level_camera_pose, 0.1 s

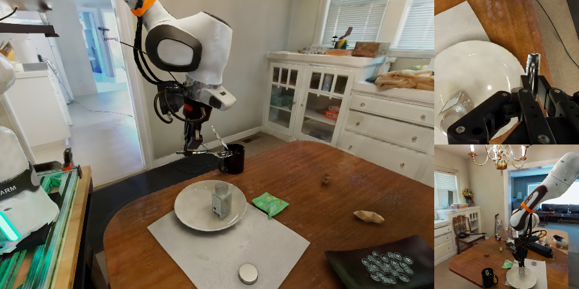R -91 299 547, -27 96 8, -26 -16 95, 15. Camera 485, -1 46 89, 100 2 0
R477575387473596508474484595015

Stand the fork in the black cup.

R478569398459589519494477597000
